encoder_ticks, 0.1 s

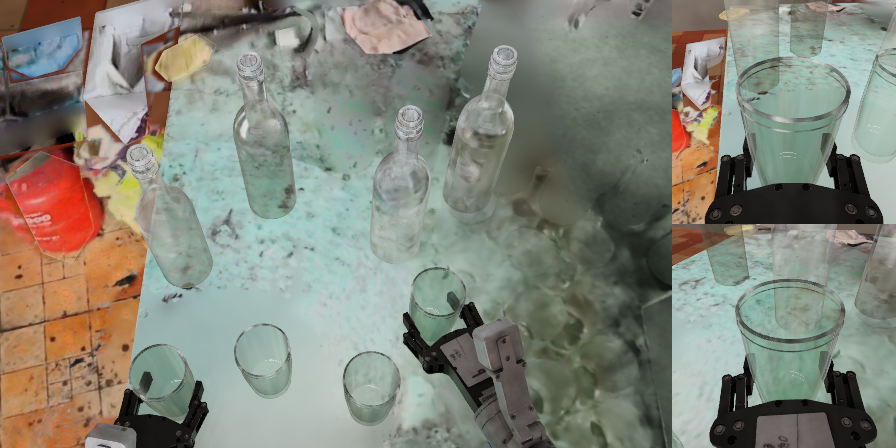R joints -9 9 -11 -80 5 -9 15, 482 -107 59, 88 44 -18, 45 -89 0, 57. L joints 32 9 4 -95 -5 -16 -7, 382 210 59, 97 -16 -19, -16 -99 1, 57. Camera 145 0 862, 50 2 -86, 2 -100 -1
1949,2155,1923,1133,2108,1943,2218,57,2409,2149,2091,962,1989,1866,1970,57

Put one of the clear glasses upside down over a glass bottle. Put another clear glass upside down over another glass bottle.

1942,2200,1915,1010,2020,1997,2184,16,2430,2181,2089,843,2098,1933,2011,15
